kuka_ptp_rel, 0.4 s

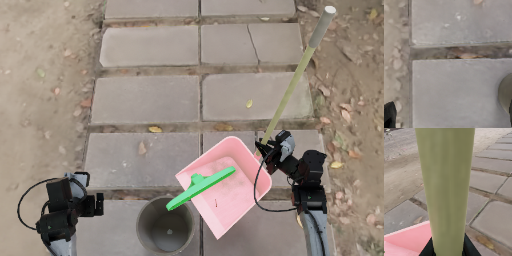R joints 0 85 83 -12 -43 -2, 433 -197 406, 71 68 -17, 67 -73 -13, 16. L joints 13 79 105 -87 7 12, 278 355 321, 48 -1 -88, -1 -100 1, 98. Camera 1 -3 1420, 43 2 -90, 1 -100 -2

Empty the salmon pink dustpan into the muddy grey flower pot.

R: PTP_REL {A1 -0.08, A2 0.18, A3 0.46, A4 -0.18, A5 -0.15, A6 0.00}
R: GRIP(0.1)
